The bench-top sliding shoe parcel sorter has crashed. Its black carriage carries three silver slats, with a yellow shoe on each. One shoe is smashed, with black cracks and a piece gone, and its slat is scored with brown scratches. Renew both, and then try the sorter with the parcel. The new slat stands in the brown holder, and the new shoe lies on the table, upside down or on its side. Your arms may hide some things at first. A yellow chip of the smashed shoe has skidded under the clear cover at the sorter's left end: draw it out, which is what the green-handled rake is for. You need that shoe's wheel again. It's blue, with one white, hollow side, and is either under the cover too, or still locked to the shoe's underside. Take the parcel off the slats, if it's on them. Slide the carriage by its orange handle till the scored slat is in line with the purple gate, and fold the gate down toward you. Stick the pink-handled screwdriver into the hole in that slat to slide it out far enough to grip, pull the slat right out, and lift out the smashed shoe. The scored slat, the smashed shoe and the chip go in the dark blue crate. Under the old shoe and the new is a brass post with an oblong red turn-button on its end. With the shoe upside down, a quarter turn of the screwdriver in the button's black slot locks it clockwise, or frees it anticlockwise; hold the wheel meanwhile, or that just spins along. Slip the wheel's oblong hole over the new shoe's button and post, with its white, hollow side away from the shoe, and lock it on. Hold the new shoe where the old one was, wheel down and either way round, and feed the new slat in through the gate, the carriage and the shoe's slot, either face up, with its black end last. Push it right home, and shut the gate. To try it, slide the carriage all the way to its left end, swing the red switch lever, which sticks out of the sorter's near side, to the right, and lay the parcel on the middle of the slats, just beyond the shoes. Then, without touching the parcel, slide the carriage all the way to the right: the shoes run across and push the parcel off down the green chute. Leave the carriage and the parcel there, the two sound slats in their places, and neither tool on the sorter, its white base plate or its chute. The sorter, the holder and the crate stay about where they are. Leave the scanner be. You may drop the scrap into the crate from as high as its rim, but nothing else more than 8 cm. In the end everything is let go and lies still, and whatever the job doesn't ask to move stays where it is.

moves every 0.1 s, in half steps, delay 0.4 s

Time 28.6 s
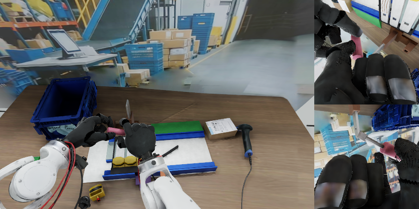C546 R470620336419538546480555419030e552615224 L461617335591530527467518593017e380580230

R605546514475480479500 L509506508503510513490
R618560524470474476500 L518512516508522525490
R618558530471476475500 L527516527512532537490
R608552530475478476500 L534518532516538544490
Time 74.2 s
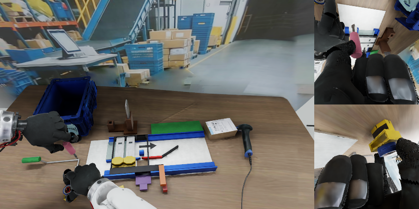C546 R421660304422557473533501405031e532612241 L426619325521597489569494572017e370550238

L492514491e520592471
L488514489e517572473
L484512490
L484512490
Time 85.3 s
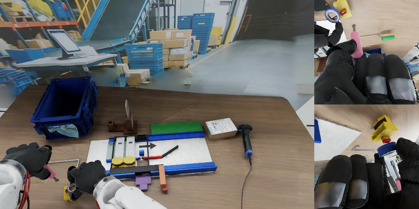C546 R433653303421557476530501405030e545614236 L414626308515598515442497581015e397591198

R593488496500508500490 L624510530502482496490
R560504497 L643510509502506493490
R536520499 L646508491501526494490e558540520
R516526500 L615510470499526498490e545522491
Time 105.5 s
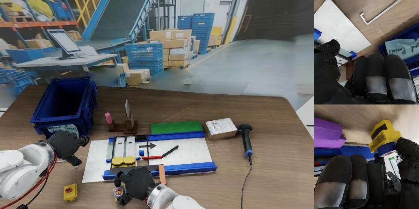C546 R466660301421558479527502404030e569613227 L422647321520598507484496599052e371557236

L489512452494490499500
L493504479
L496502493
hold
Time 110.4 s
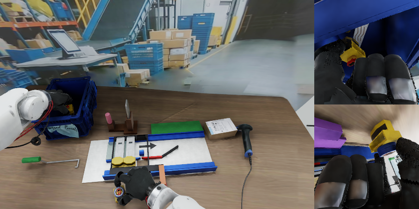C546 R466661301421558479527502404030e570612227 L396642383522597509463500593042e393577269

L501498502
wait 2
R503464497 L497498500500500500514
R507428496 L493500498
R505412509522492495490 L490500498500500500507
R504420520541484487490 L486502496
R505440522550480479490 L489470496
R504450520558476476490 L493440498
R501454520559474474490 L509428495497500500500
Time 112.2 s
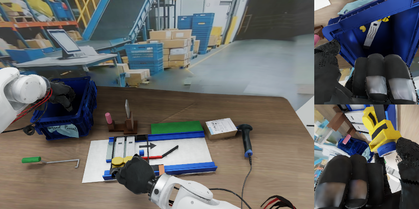C546 R475642309461589525569546444030e586605240 L410627373529595490466520592051e389572268

R503464516557472471490 L615480441469508487500
R506464516557474471490 L615478441469508487496e541512534
R504464515557474471490 L615478441467508486500e544512534
R503466513554472471490 L615478441467508486500
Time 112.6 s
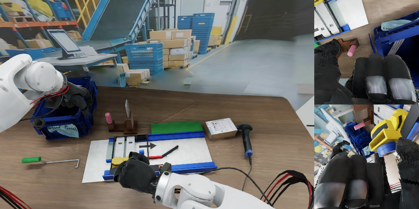C546 R478637314474580554587544477030e590600247 L433622361537587467474544586051e393572272

R503466516554472471490 L612480441469508487500
R504470515551476474490 L599484447471506487500
R502474512545478476490 L585488456475506489500
R499480506530484483490 L557492468482504494500e517482520
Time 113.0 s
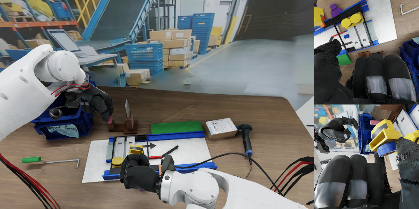C546 R481632319478554582597522511030e595594253 L459617346543570443484567572049e402574279

R497482503518490490490 L537494479489502496500e504476515
R493488498510494497490e505482522 L507500496
R491490495e502486519 L499502498
R491492495
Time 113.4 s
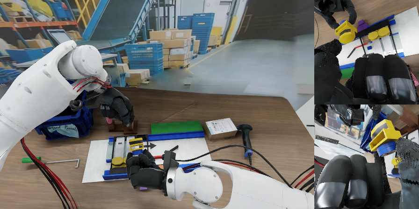C546 R483629322475534591597502525030e597590257 L475615338545558432492578562049e407574283

R492492496
R492492496
R491492495
R492492494
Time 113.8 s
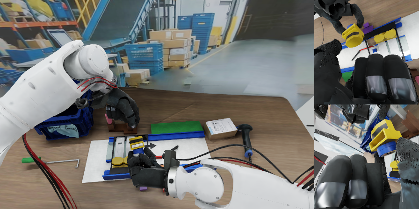C546 R483629322475531592596499527030e598588259 L476615338545557431492579561049e408572285

R495494497
R496498498
hold
hold
hold
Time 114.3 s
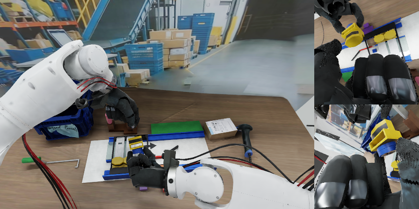C546 R483628321474531591596500528030e598588259 L475615338545557431492579560049e408572285

hold
L510518481496498501495
L518536462491498502495
L517542458490498503500
L513536466491498502500e491500495
L506520482496500501485e490488500
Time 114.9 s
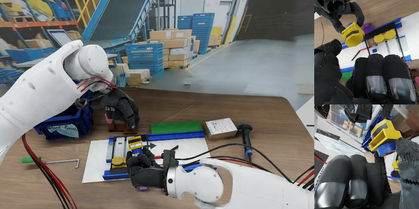C546 R482628321474531591596500528030e597588259 L477617335546556431491580559045e407573284

L496506495500500503484
L498498501501500502483
L500498500501500502489
L501498502500500500492
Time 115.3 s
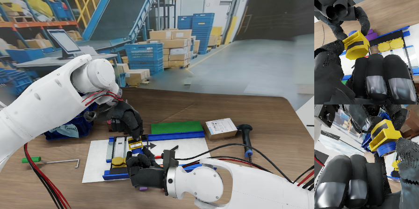C546 R482628321473531591596500528030e597588259 L479623330546553428489583554031e407574283

L500498503500500500492e497490503
L498498501500500500492e495490504
hold
hold
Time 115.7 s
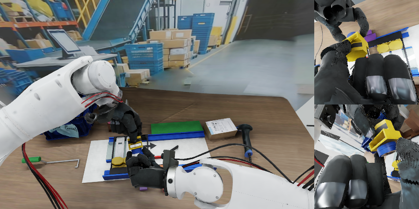C546 R482628321473531591596500528030e597588259 L479622330546553429489583555027e406573283

hold
hold
hold
hold
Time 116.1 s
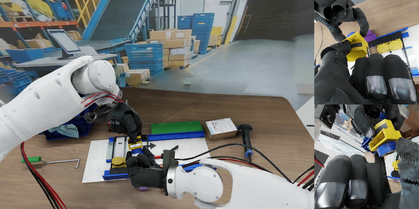C546 R482627321473531591596500528030e597588259 L479622330546553429489583555027e406572283

hold
R502496499499500498514
R502490499499500498505
R503488500500500500509
R503486503501500502510e507482515
R511494475501500502507e517476504
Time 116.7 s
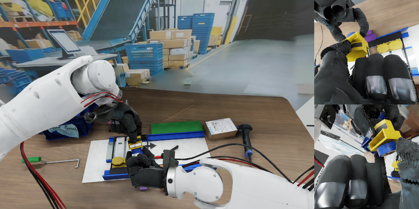C546 R482627321474531591596499528031e598588259 L479622330546553429489583554027e406572283

R517502445 Le495484504
R518506446496500501500 Le494482505
R516502463493502504500
R523488499482514512500
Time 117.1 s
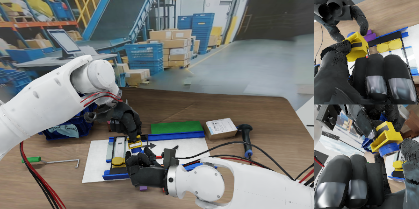C546 R483626320474530592596500527041e599586259 L479622330546553429489583555027e405571283

R525480524471524521500e512486498
R526466551466530528505e507488502 L476496499515502503490
R525462562460532530505 L447488502534504506490
R523460569460536533500 L433488501546508509490
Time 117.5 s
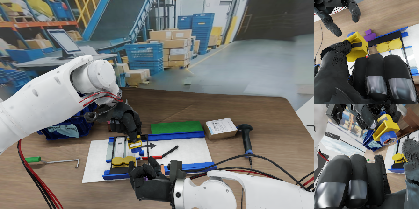C546 R487626313476537590597505524042e603583257 L479622330546553429489583555027e403570283

R519464567461536532500 L433494498555510509490
R511470566460534530500 L455504493549508509490
R508474569459534532500 L473514489540506508490
R501478567460536533500 L501536489538508508490
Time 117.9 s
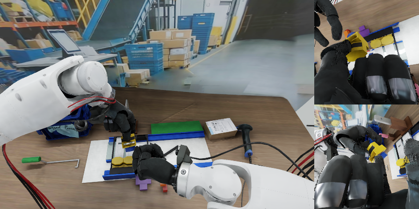C546 R493620324487558580595529494046e603582257 L470620331542569441487569572027e396568277

R496480568460536530500 L520556489540508508490
R488486570459534532505 L554578484539508507490
R484486578460536533505 L578594482538508508490
R477492579459536532500 L585590477529510507490
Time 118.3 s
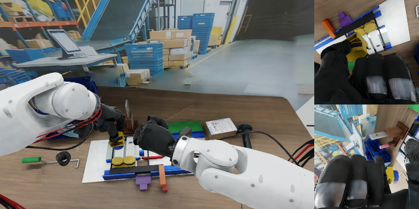C546 R495616337489579561581543459046e598586260 L463622333534588468487538592027e387569268

R470496580459536532500 L575580477522508505490
R461502579459536532500 L549554488515506503490
R456508578459536532500 L533538486507504502490
R447516575459536532500 L513518494e514526489
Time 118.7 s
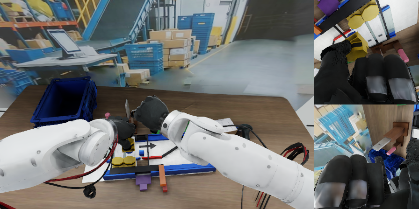C546 R490615353480592533553538424050e584592268 L477639333527596497490505599027e391577267

R442520574457536533500 L508510494e507522484
R444522564462532529500 L503506495
R452520558466530525500 L502504496
R466516541476520518500 L502502496
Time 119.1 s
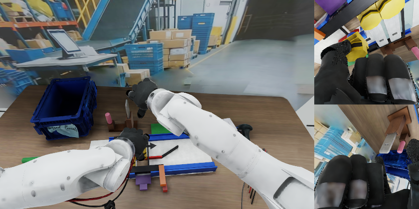C546 R479618368464593511524520405050e564595276 L483645332525597503492499600027e396584267

R480508527485512510500 L503502497
R494502515493506504500 Le501508492
R497498505 Le501508492
hold
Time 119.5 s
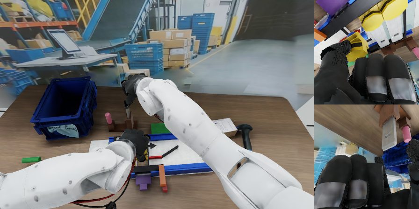C546 R470622377451587499505502400050e549593281 L483645331526597503492499600027e397586266

hold
hold
hold
hold
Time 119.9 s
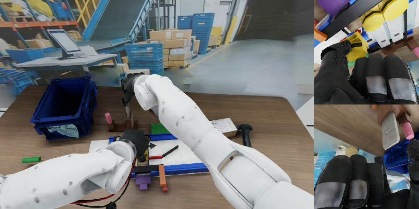C546 R470623378451587498504500400050e546591283 L483646331526597502492500600027e397586265

hold
hold
R496524501 L494510499
R491552502 L490518500
R493560498 L492526499
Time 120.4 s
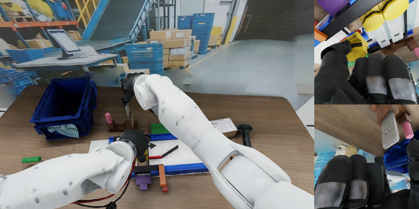C546 R470622378450587498504500400050e545591283 L483645331526597502492500600027e397587265

R495554497 L496530501
R497530497500502500483 L499532498
R499514496500502500483 L500534497e512522483
R500506497500500500478 L500534497e512524480
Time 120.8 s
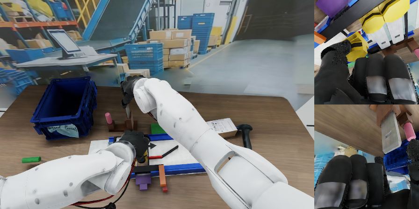C546 R468630379450586499503500400050e543592282 L482649331526597503492499600027e398588264

R499502498502498499486 L500532497
R499502498502500499489 L499528498
R500502500500500500489 L500526497
R500502500500500500489 L500516497
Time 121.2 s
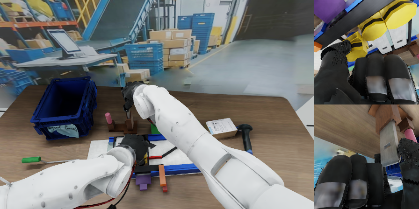C546 R468633379450586499503500400034e542592281 L482655331526597502492500600027e399591262

L502506499
hold
hold
hold
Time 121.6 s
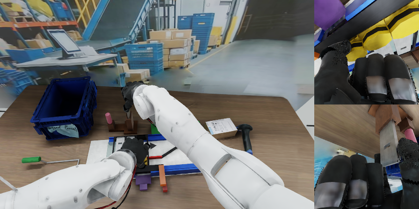C546 R468633379450586499503500400033e542592281 L482659331526597502492500600027e400593260

hold
R502476499 L496500498498502501514
R502450499 L492500499
R500430503 L489500499500500500506
R499422506 L490498498
R499422506 L494464492500500500505
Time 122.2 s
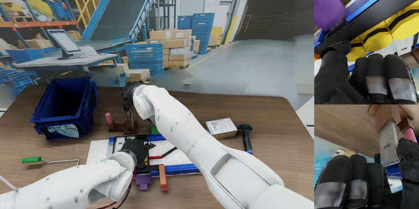C546 R468632378450587498502499400033e543592282 L482659331526597502493500600028e400593260

R499422506 L497430490501502502505
R501418504 L497406471521526503500
R502414506 L495404447538546508500e429452455
R506424495499496506490 L490412422540552511505e422442440
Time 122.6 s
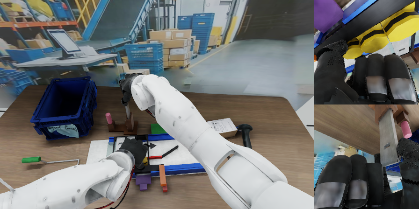C546 R468619378450587498503499400033e544590284 L480658330525597501493501600037e397590259

R511438485495494509490 L491416414539554509500
R530464455482486522490 L488416414539554509500
R544478425474478534490 L485416416537552511500
R560492409466474541490 L487416418539552512500
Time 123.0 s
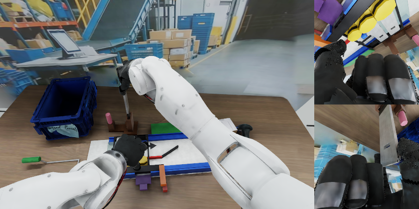C546 R468605377449586497504499400033e546588285 L480638322523596517520478596041e386581254

R559492402463472543490 L486414421540552511500
R564492405463474543490 L486430442540552511506
R565494402463474543490 L484444462540550511506
R563496401463474543490 L484466484541550512500
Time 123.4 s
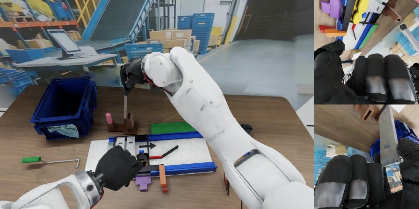C546 R476600360432566467525479405033e555594279 L479618303528588538561453564043e374562241

R562496402463472543490 L486482499541550512500
R555498413467476538490e530524452 L486490509543550511500
R550502425470480533490e528518456 L489488509543552511500
R535504448481486521490 L492488509543552511500
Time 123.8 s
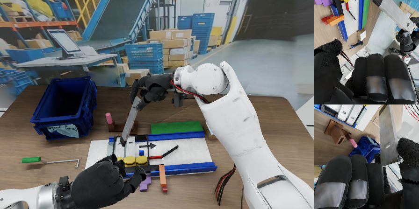C546 R486598341426533441550468419033e563601270 L478608294539579548580445526048e370550234

R521504469489492512490 L490484510545550510500
R511498485495496507490 L493486511540546508500
R506502498 L495486512536542506500
L498488510525528505500
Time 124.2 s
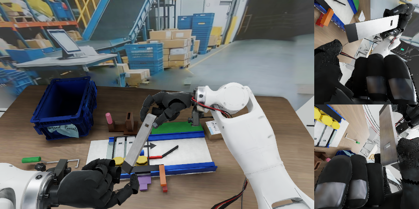C546 R495598325433502426570468436033e567605262 L476606294553567552584452476048e370550235

Re520494502 L499490508515516503500
Re520494502 L500494503508508501500
L500496503
hold
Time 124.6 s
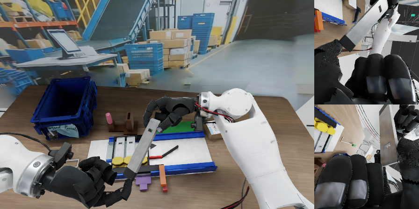C546 R496598323434498425572468438033e568605260 L474604295566557549574466441048e371553240

R500496500
hold
hold
hold
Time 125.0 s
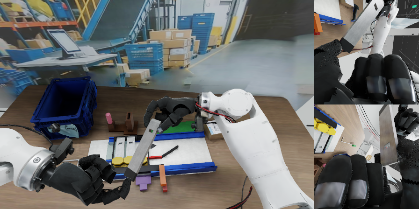C546 R497598323434499425572468438033e570605260 L474604295567556549572468439048e371554241

hold
hold
hold
L516518510
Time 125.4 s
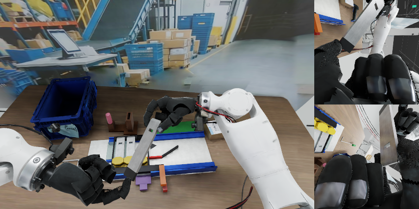C546 R497598323434499425572468438033e570605260 L474604295567556549572468439048e371555242

L534538519
L537542516
L530536511
L518522506497500500484
L507508499497500500484
L502504499499500498482
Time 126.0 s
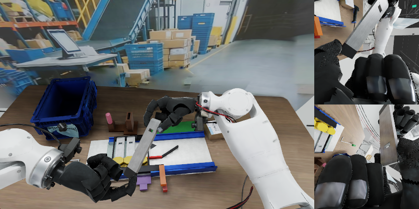C546 R497597323434499425572468438033e570605260 L480609298566556550572469438048e373559245

L500504497499500498489
L500504497497500500491
L500502497498500501491
L500502497498500501491
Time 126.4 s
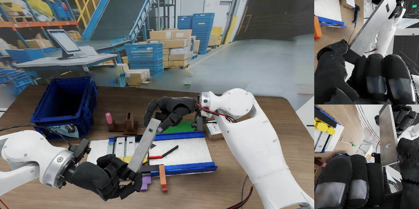C546 R497597323434499425572468438033e570605260 L481611299567555550572468438034e374562247

hold
hold
R503504500500500500514
R504508502
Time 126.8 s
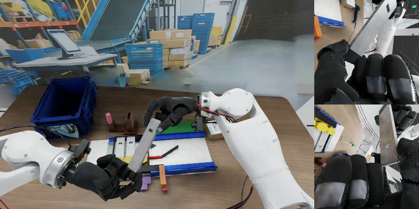C546 R497598323434499425572468438033e570605260 L481611299567556550572468439034e374562247

R506510501500500500509
R507512499
R522502523500500500505
R535492546
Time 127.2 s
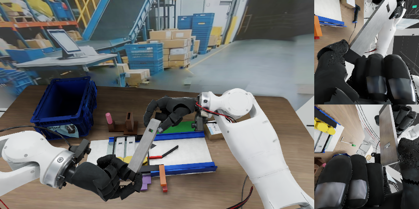C546 R497598323434499425572468438041e570605261 L481611299566556549572468439034e374562247

R534494550503504497500e521470537 L504530489494488508490
R523506541505506493500e522476526 L506560476487476516490
R500544518515510477500 L510594455478466523490
R479568507527518467500 L511612447473458527490
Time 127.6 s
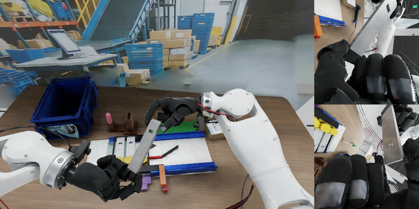C546 R501598328434499425572469438046e572603263 L481612299565557550574469441034e374562246

R465586492532520460500 L513618437470458530490
R460596486534522456500 L517616436470458530490
R458600483535522458500 L522610438472460526490
R455600480535520458500 L523608440474462524490
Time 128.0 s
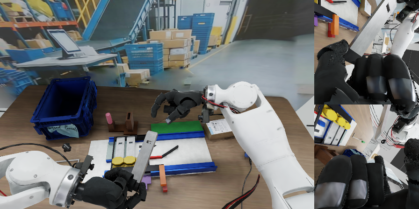C546 R501608334428523434558467425046e575602262 L482632292537575555592478468034e375566245

R452600480534520456500 L517588458478470521490
R449598480535520458500 L514568470483478514490e534560490
R451588478530518465500 L508548494492490506490e522540489
R455580477524514470500 L504534502
